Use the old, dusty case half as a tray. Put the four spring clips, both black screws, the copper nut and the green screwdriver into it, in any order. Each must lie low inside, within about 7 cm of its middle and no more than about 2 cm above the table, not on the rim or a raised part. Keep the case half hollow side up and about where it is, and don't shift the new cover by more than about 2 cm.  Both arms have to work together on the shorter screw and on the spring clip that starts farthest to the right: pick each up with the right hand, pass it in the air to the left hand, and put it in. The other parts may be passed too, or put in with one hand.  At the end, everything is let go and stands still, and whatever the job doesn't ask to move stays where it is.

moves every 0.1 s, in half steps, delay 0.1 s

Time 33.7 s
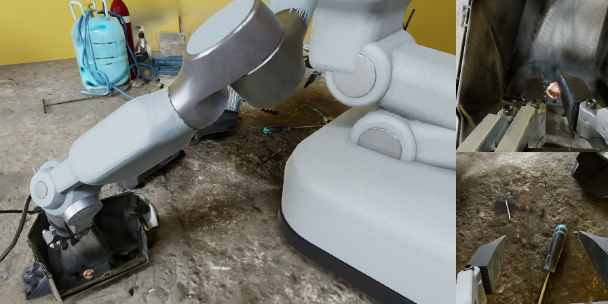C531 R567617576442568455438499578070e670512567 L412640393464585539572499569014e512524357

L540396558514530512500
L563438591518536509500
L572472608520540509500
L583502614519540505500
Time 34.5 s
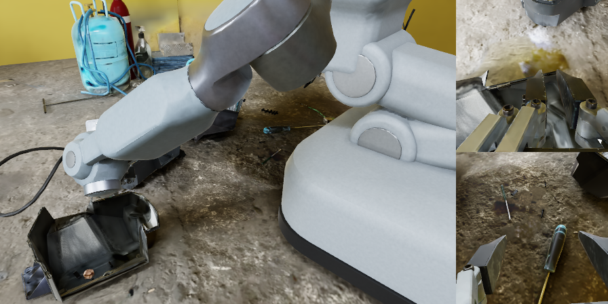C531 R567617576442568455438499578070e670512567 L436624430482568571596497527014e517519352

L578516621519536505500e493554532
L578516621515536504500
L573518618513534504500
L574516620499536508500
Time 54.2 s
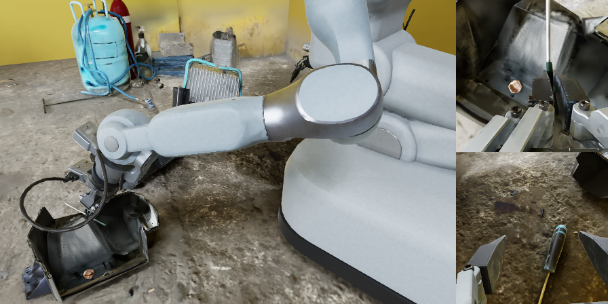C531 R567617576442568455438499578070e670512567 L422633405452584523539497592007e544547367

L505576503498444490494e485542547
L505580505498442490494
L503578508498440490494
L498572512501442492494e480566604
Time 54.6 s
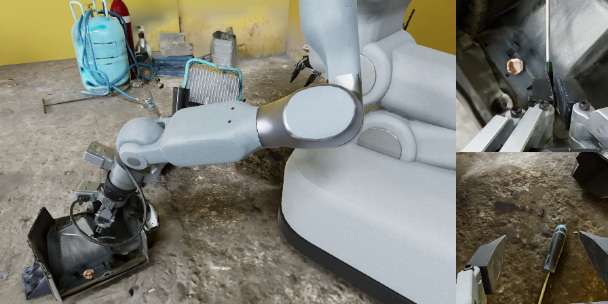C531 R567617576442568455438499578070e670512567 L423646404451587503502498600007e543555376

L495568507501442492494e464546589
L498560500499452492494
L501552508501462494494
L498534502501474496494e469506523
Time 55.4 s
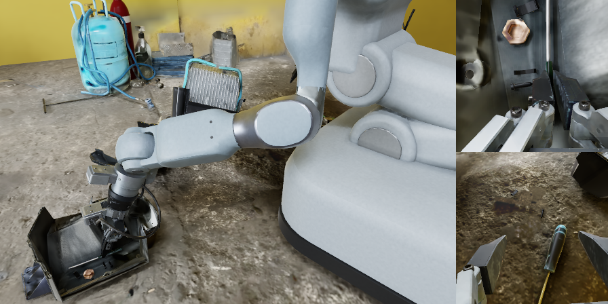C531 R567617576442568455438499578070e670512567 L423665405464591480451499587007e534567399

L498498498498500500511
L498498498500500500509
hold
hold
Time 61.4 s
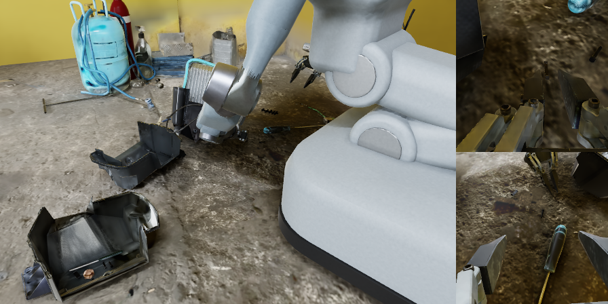C531 R567617576442568455438499578070e670512567 L519664554538560571588500453017e506565431

L506514509
L504512510
L504512510
L503508506
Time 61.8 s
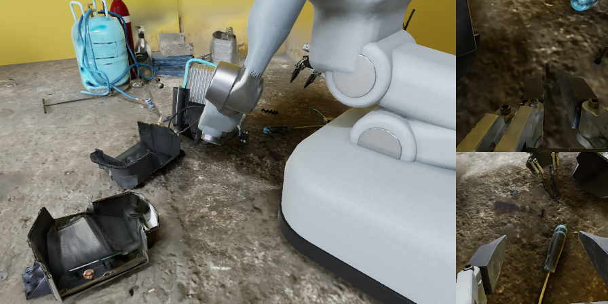C531 R567617576442568455438499578070e670512567 L520667557538560570588500453017e508565435

L501508504
L501508506e492494511
L501504506500500500483e489494508
L502504500498500502483
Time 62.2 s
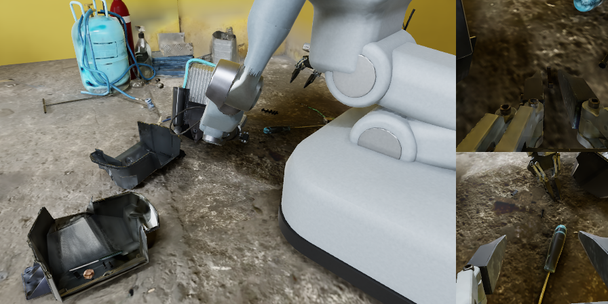C531 R567617576442568455438499578070e670512567 L520668558538560571588500453013e508565437

L500502498500500500491
hold
L499504496
hold
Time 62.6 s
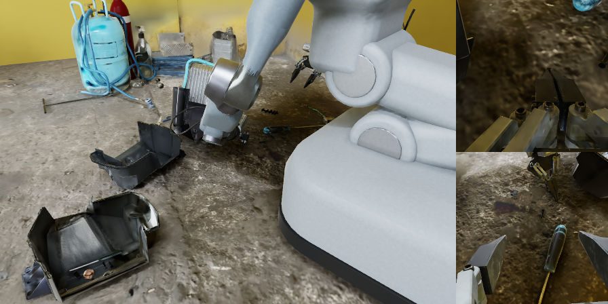C531 R567617576442568455438499578070e670512567 L521668558538560571588500453002e507565437

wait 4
L494486491
L491470483
L480432465
L476402453
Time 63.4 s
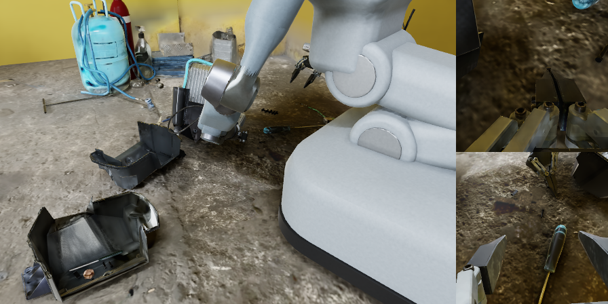C531 R567617576442568455438499578070e670512567 L519666556537561570588500453002e506564434

L463396431500496502498
L459400419498492500498
L452424400496488501498
L443444394494484501498
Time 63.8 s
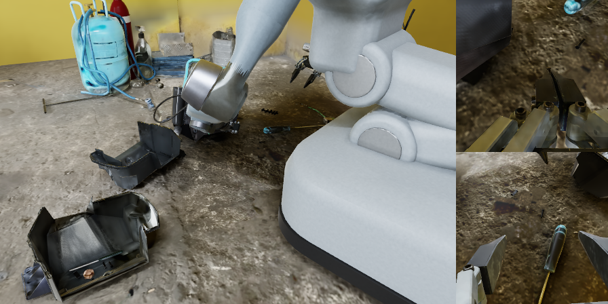C531 R567617576442568455438499578070e670512567 L509648539533564570591499458002e497557408

L441462386490482500498
L439466386490482500498
L435468385490482502498
L435470383490482502498
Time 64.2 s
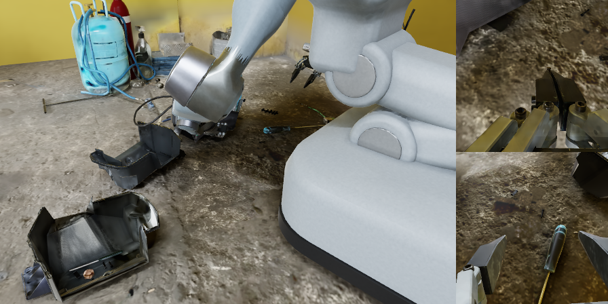C531 R567617576442568455438499578070e670512567 L495641515524569569596496471002e495545387

L437472384490482502498e505428418
L437472384490484502498e504424424
L435472383490482502498
L430472381490482502498
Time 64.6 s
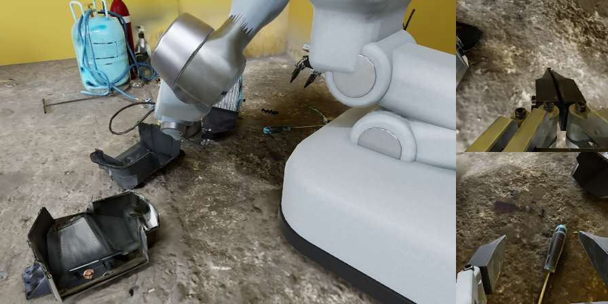C531 R567617576442568455438499578070e670512567 L481637491514574566599495484002e494530371

L435474383488482502498
L435476383488482502498
L437474382490484502498
L434476379488484502498
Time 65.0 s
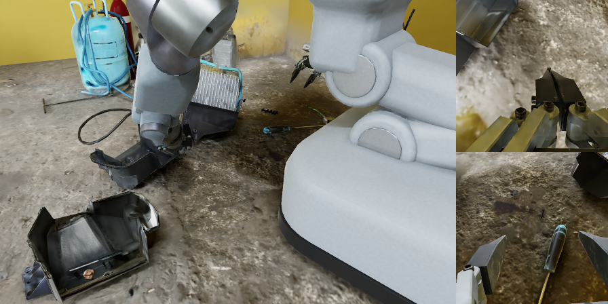C531 R567617576442568455438499578070e670512567 L468632470506579562600495497002e491512363

L432480377486484500498
L434480377486484500498
L432480377486482502498
L435482375486482502498
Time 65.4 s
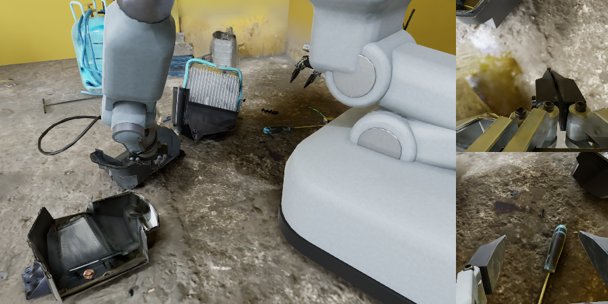C531 R567617576442568455438499578070e670512567 L452626444497584555599496512002e484488364

L437484372486482500498
L435486369486482500498
L438512380486482500498e488484514
L444538389486482500498e503526493
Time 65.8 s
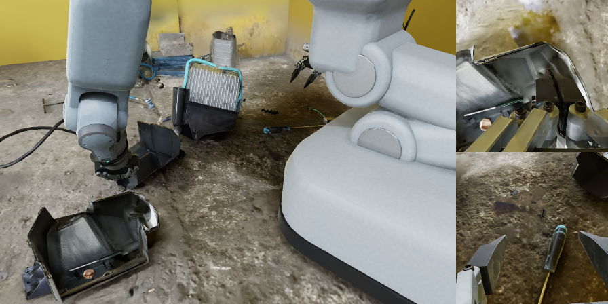C531 R567617576442568455438499578070e670512567 L438623420489588547597498526002e480476368

L462582425492490501498
L473614456
L482624487
L472616502503494504498
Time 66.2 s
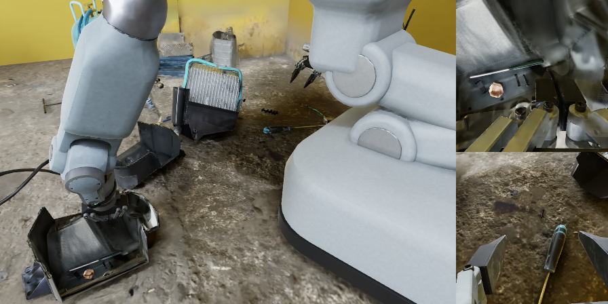C531 R567617576442568455438499578070e670512567 L435639406489591540596499529002e486492361

L473596508503496504498
L482582503
L486554500
L492534501
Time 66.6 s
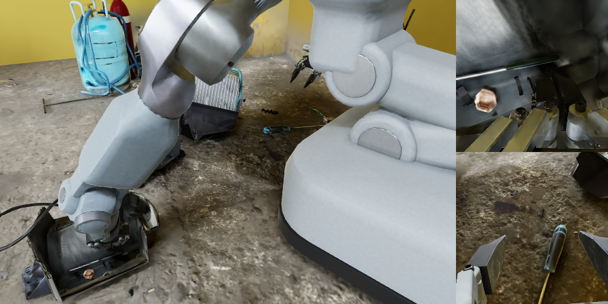C531 R567617576442568455438499578070e670512567 L432662406487590541595500531002e496521364

L494512501
L498502502
L498498502502500500514
L498500502502500500512
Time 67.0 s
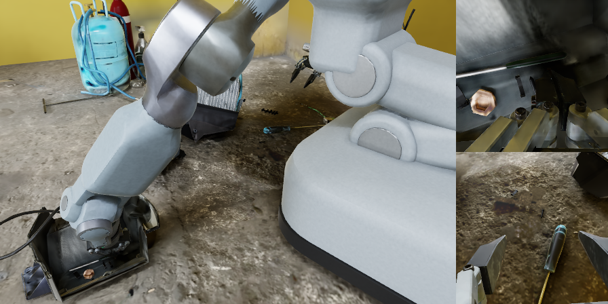C531 R567617576442568455438499578070e670512567 L431665405486590541595500532003e496526366

L499500504500500500509
L501500504
L503498504
hold
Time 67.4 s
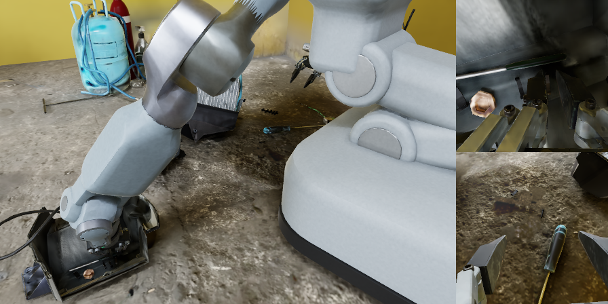C531 R567617576442568455438499578070e670512567 L431665406486590541595500532013e496526366

hold
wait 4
L500484500
L500468500
L498426500
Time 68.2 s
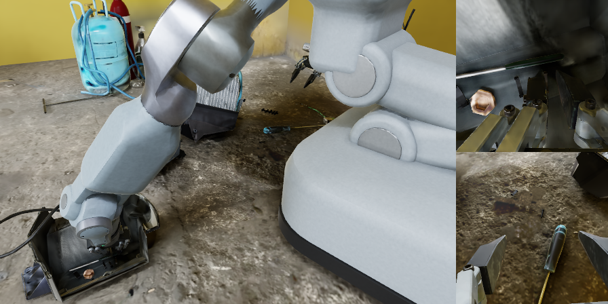C531 R567617576442568455438499578070e670512567 L431663406486590541595500532013e496522365

L501396504
L503374508
L516370512
L536384533504508499500
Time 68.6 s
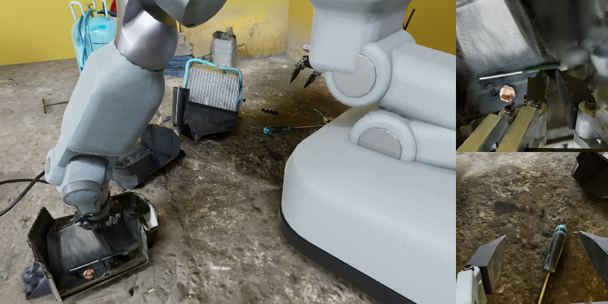C531 R567617576442568455438499578070e670512567 L429640405484590541594501534013e489499361

L557404550508512499500
L591450573522520497500
L599480588535528501500e501510496
L597506602539526502509
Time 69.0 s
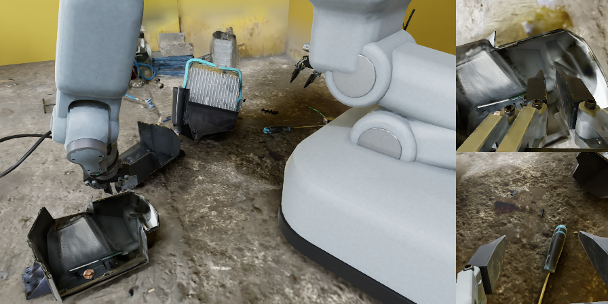C531 R567617576442568455438499578070e670512567 L438623418488583554597499523013e477476371

L584514608537524504509
L575512616539522506507
L565508617540520508500
L561510616528528508500
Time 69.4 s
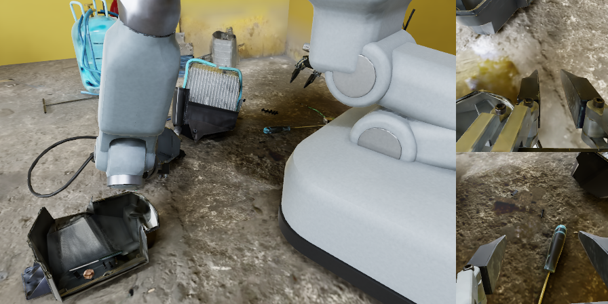C531 R567617576442568455438499578070e670512567 L459626439499566575600498503022e488493361

L563512616514536510500
L561510618498542514500
L574510620490548514500
L577504625490552514500e503578532
